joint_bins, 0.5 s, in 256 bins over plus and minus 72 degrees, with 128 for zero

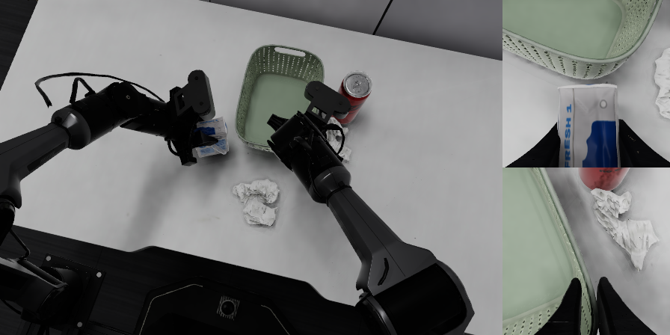R joints 41 117 -86 -27 56 74, 383 -71 105, 37 -13 -92, -33 -94 0, 7. L joints -14 100 -56 -52 35 89, 346 116 106, 25 -53 -81, -89 -45 2, 31. Camera 109 -31 847, 25 7 -97, 26 -96 0

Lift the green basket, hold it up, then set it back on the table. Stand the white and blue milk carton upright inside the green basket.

116 121 116 145 132 74 0 129 119 118 143 142 109 0
